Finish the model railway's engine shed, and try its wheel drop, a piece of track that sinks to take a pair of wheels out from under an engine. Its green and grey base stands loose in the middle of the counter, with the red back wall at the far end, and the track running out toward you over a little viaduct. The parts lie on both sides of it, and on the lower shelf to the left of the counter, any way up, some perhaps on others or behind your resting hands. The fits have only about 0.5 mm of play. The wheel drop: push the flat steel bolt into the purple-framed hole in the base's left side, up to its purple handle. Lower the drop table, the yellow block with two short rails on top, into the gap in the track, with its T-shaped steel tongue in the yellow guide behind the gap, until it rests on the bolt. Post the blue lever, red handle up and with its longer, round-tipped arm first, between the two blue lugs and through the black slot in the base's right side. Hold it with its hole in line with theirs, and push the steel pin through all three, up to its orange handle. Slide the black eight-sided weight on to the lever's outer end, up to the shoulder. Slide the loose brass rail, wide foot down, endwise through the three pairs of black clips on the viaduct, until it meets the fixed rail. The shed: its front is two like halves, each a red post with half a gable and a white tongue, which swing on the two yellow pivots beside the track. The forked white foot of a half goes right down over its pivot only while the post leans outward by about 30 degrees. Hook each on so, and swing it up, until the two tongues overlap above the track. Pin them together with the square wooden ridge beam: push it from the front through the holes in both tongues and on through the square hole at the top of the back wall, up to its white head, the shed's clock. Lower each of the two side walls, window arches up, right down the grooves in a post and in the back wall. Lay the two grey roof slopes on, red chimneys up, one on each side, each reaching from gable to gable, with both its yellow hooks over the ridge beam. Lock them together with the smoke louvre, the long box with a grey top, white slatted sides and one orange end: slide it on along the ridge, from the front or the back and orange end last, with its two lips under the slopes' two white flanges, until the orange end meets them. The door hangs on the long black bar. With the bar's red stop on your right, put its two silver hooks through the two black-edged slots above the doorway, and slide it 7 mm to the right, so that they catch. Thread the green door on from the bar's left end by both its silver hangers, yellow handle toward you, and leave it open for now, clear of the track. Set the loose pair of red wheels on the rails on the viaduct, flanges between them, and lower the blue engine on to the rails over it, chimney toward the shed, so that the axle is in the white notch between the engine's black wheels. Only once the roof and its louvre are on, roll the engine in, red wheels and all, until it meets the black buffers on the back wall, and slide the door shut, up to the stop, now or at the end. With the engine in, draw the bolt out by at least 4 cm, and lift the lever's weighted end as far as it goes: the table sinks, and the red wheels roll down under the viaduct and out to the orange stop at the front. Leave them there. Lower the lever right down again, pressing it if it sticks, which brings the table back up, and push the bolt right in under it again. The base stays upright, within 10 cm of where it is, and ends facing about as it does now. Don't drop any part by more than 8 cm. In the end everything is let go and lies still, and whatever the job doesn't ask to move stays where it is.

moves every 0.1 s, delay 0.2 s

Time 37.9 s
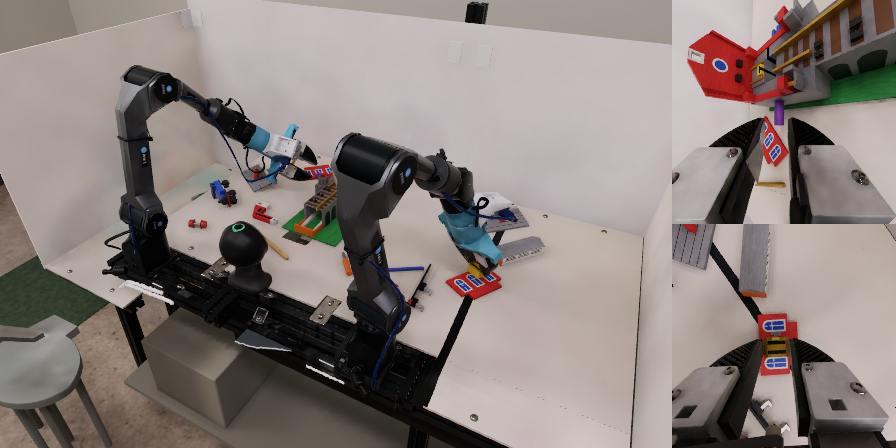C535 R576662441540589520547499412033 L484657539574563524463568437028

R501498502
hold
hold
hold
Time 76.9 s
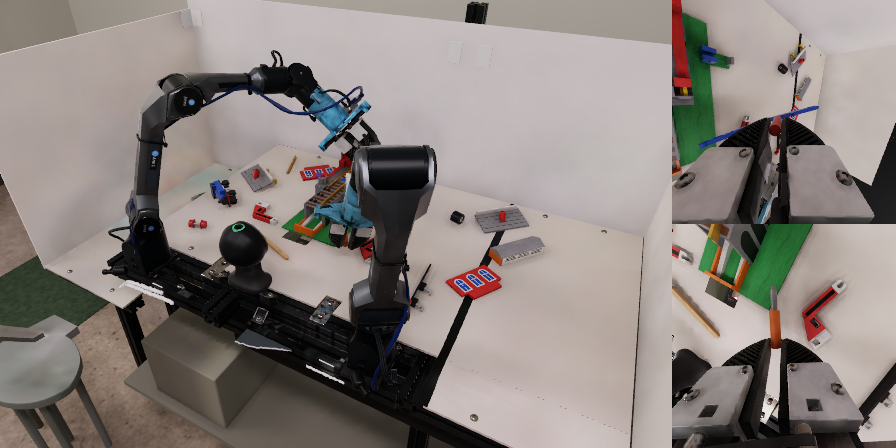C535 R505662462482593531598519500013 L524628499572567480561426471012

R503498527503510512490 L532510520516509500490
R503498526503511512490 L530515519516509501490
R504498526503511512490 L528518518516509501490
R505498528503512513490 L522525517514508502490
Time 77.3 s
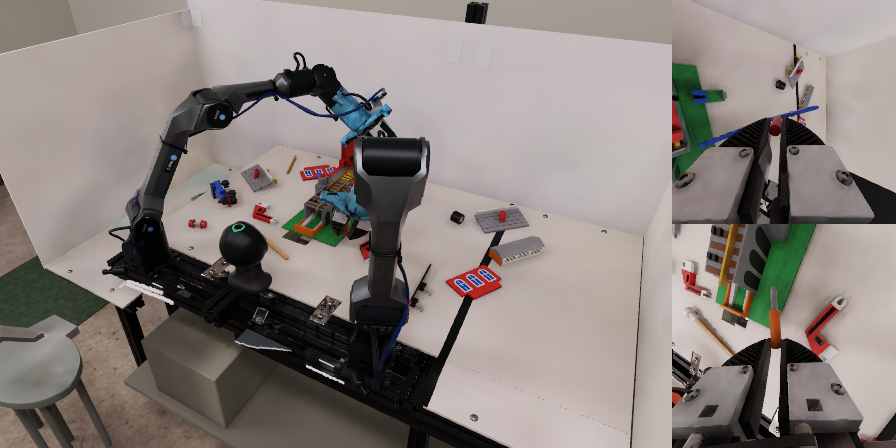C535 R505661470472589536594533490013 L536632507571569485557432455012

R506498530503512514490 L516530516512507503490
R506499524503510511490 L510524512509506502490
R507499526503511512490 L501522510506504501490
R508499530503512515490 L494521510505502500490
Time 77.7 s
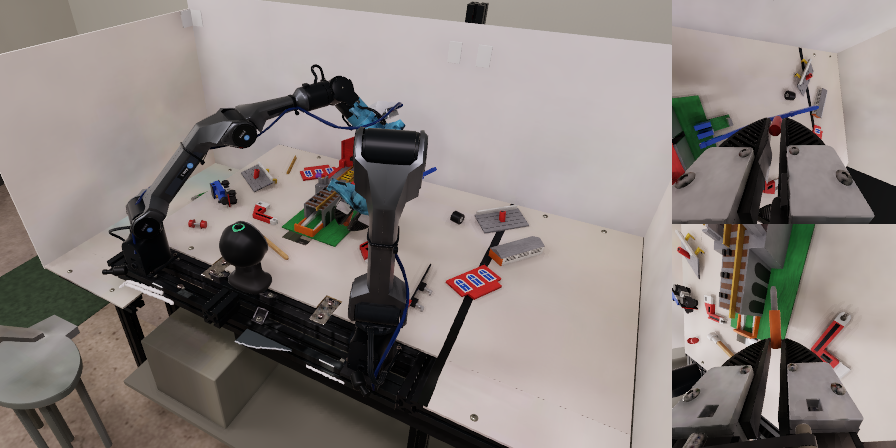C535 R506660479464583542586547480013 L544642512567573488555440442012

R511500536503514517490 L494511510504501498490
R512499537503514518490 L498498509503500497490
R508500525502510513490 L500492508502499497490
R507505520502506510490 L500493507
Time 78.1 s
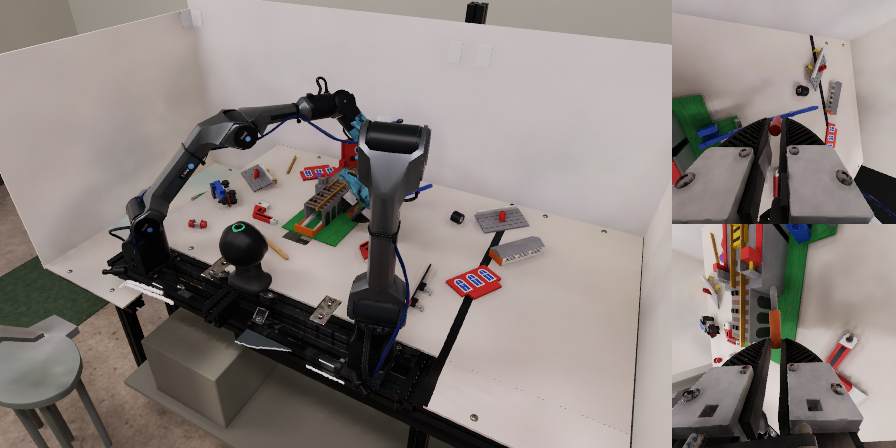C535 R509659489458575551573561470013 L542651513565575487554443438012

R506509518501504507490 L500493505
R507511518501503506490 L500493505
R506508513501503505490 L500493504
R505509509500501503490 L500494503
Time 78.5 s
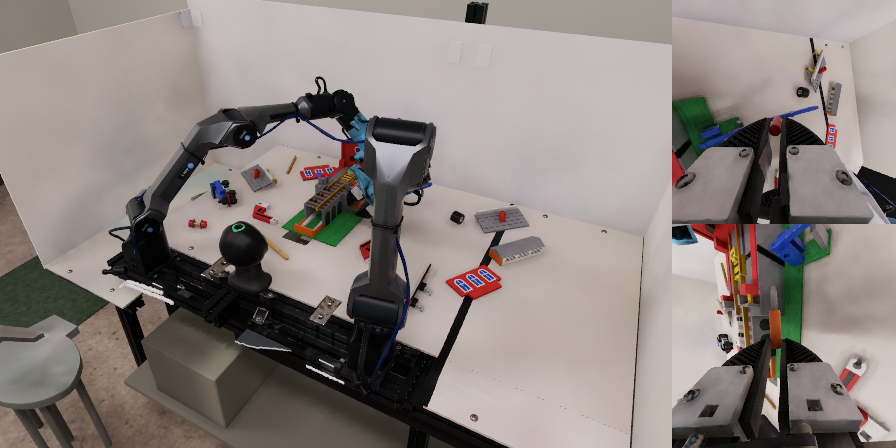C535 R511661497455569557563569465013 L542651514566575488554443438012

R503509507 L501495502
R503509506 L501495500
R503509505 L501497500
R503509504 L501497500
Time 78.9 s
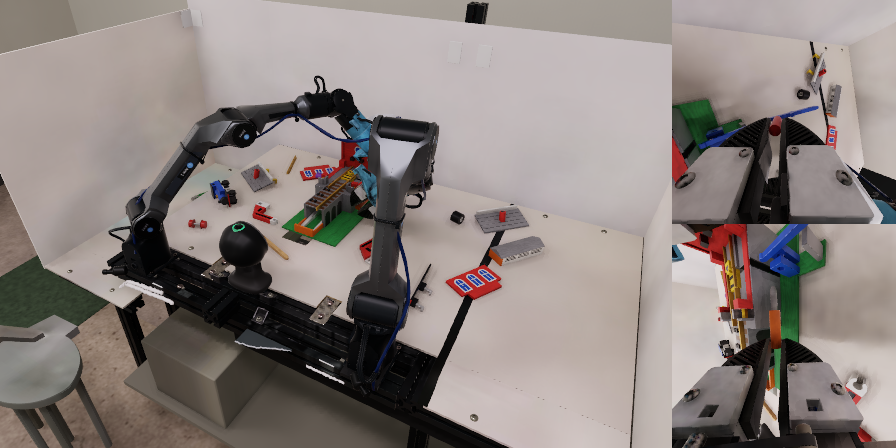C535 R513663500455568558561571465013 L542650515566574489554443438012

R502509504 L501498500
R502508504 L501498500
R502506503 L500498500
R501504501
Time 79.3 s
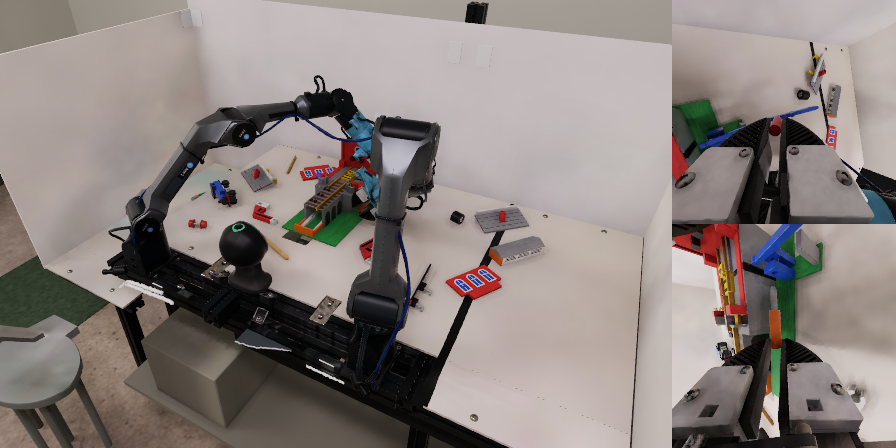C535 R514666502455568558561571465013 L542650515566574489554443438012

R500503500
R500503499
R500503499
R500503499
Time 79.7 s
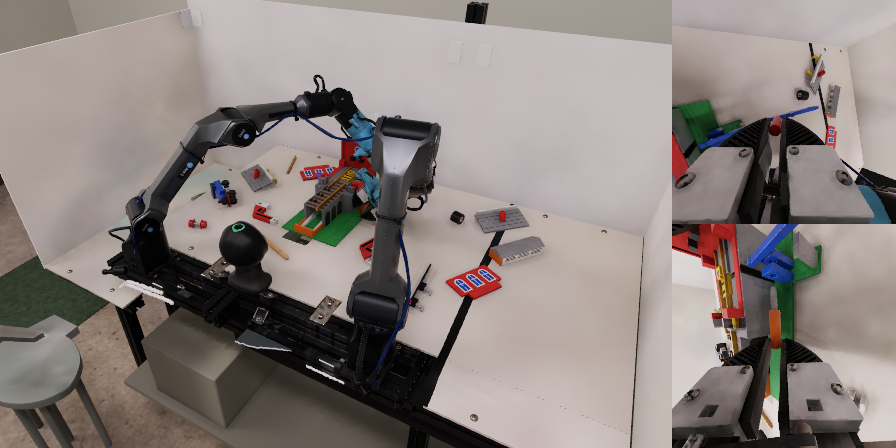C535 R515666503455568558561571465013 L542649515567574489554443438012

R500502499
hold
hold
hold
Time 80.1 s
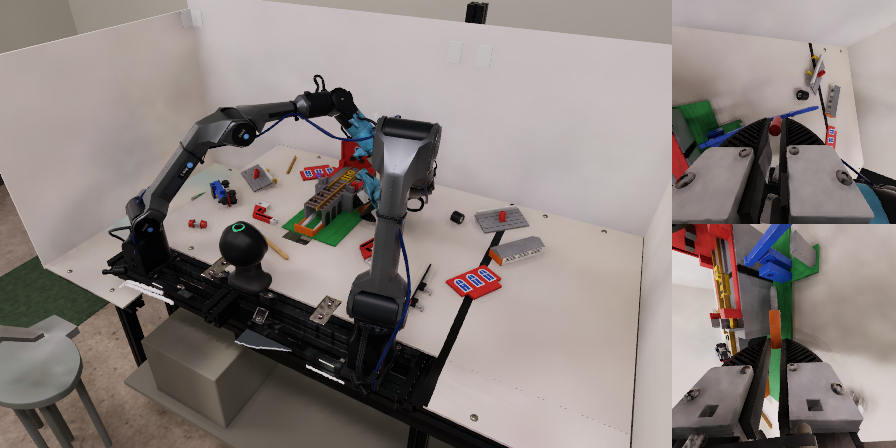C535 R515667503454568557561571464013 L542649515567574489553443438012

hold
L497501500
L494502501501501500490
L492503501
L494503501
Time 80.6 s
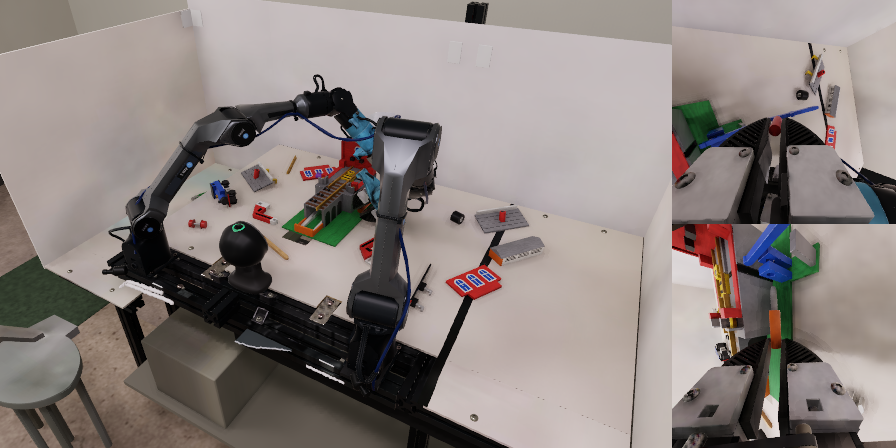C535 R515667503454568557561571465013 L542649515567574489553443438012

L497502501
L499501501
hold
hold
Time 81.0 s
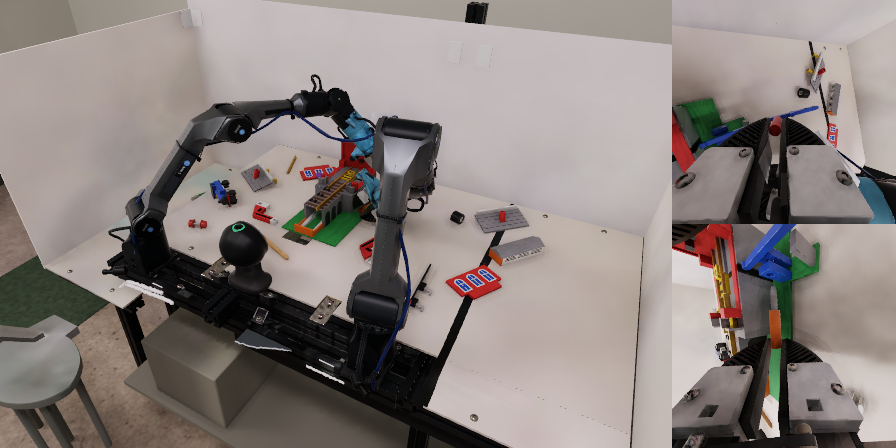C535 R515667503454568557561571465013 L540649515567574489552443437012

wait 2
L497502500
L496502502
L495502502
L495501503
